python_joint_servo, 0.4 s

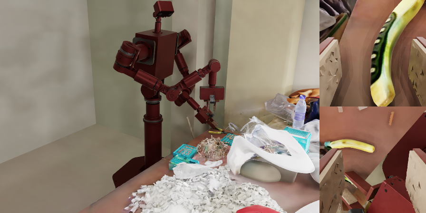R joints 159 -106 -105 -61 7 124 89, 463 -110 182, 1 -1 -100, -90 -43 0, 33. L joints 49 107 6 -60 12 80 -100, 458 15 21, 76 4 -65, 5 -100 -1, 37. Base. Head -34 57. Camera 1002 -1877 863, -42 84 -34, 89 45 0
right.servo_j([2.768, -1.851, -1.830, -1.063, 0.119, 2.168, 1.555])
right.gripper.move(0.033)
left.servo_j([0.859, 1.861, 0.111, -1.043, 0.214, 1.401, -1.751])
left.gripper.move(0.037)
base.move(0.000, 0.000, 0.000)
head.move(-0.595, 0.999)

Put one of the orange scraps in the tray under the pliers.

right.gripper.move(0.032)
left.servo_j([0.867, 1.852, 0.106, -1.127, 0.226, 1.469, -1.733])
head.move(-0.593, 1.000)
